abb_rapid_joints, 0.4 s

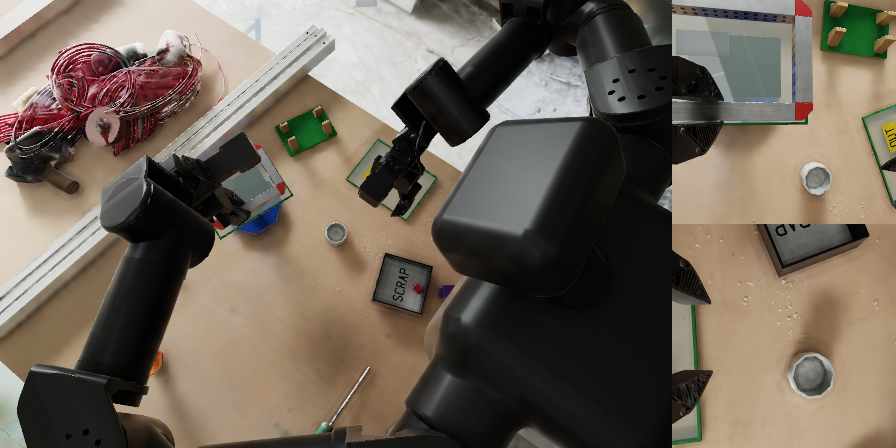R joints -56 -57 82 -144 -37 77 22, 244 -125 50, 0 22 -97, 100 -2 -1, 60. L joints -92 44 -100 -105 23 36 -63, 445 99 157, -8 -25 -96, -94 33 -1, 18. Camera 137 185 964, 17 -22 -96, -79 -62 0
T_ROB_R: MoveAbsJ [-56.0,-57.1,81.5,-143.5,-36.6,76.6,22.2], vmax, fine, tool0;
T_ROB_R: g_MoveTo 59.6;
T_ROB_L: MoveAbsJ [-92.5,44.0,-99.6,-105.5,23.3,36.4,-63.0], vmax, fine, tool0;
T_ROB_L: g_MoveTo 18.0;

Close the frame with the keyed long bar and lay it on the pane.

T_ROB_R: MoveAbsJ [-58.8,-55.0,85.8,-141.9,-35.9,75.8,21.7], vmax, fine, tool0;
T_ROB_R: g_MoveTo 60.4;
T_ROB_L: MoveAbsJ [-91.0,43.6,-98.8,-104.7,22.5,36.8,-63.1], vmax, fine, tool0;
T_ROB_L: g_MoveTo 0.0;
